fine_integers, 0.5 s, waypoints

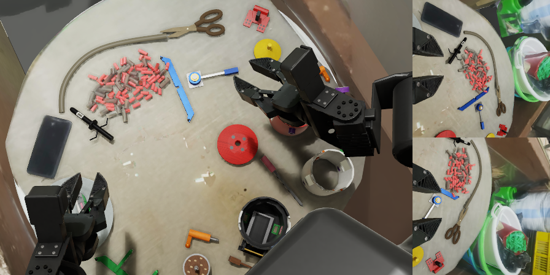R 366 -224 240, 79 12 -60, 15 -99 1, 40. L 379 130 242, 57 -43 -70, -60 -80 0, 31. Camera 182 20 1005, 17 -13 -98, -61 -79 0
36639,-22449,24006,-27475,-2203,-13842,3962,37940,12997,24154,25502,-8506,10698,3118

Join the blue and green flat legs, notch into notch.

36593,-22400,24078,-27463,-2234,-13853,3949,34302,8745,19124,25996,-14889,5191,3063
